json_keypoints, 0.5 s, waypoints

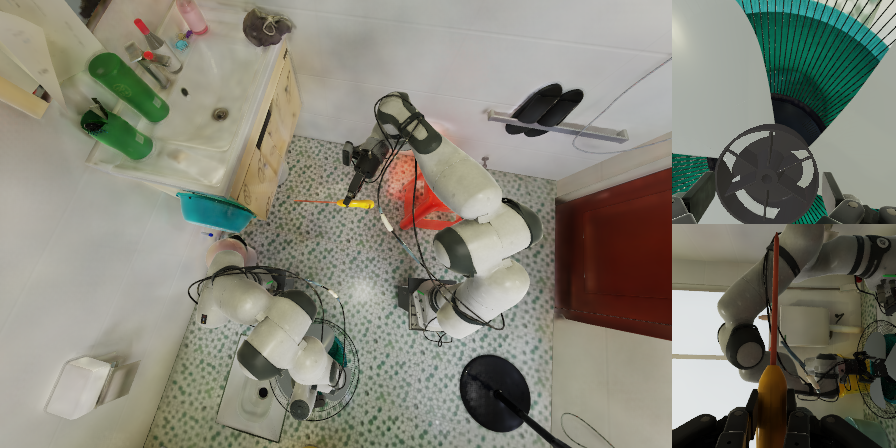R 302 4 855, -90 43 -7, 8 0 -100, 26. L -378 129 349, 0 1 -100, -22 98 1, 89. Camera 66 -2 1543, 23 5 -97, 6 -100 -4
{"right": {"points": [410.1, -47.1, 863.9, 300.0, 3.9, 877.7, 303.7, 3.9, 832.2]}, "left": {"points": [-378.7, 128.1, 468.6, -390.3, 182.1, 348.9, -366.7, 75.9, 348.2]}}

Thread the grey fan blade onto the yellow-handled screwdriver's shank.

{"right": {"points": [410.0, -47.1, 864.0, 300.6, 3.9, 869.1, 303.0, 3.9, 841.0]}, "left": {"points": [-379.9, 127.5, 458.3, -391.6, 181.1, 338.5, -368.2, 74.9, 338.0]}}
